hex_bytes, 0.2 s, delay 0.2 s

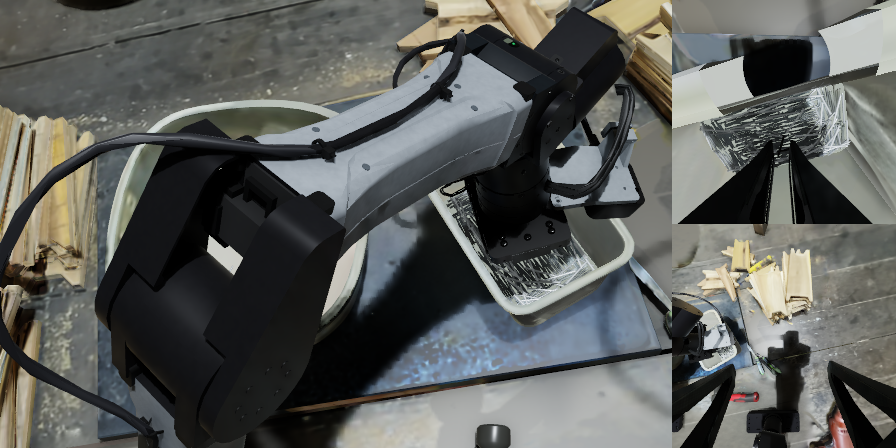R 288 403 251, 2 88 48, 100 1 -6, 98. L 50 675 301, 7 100 1, 18 0 -98, 18. Camera 719, -15 89 43, 99 17 0

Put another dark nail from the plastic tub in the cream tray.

8008008008008008000007FE8028127FF7F6801CFC
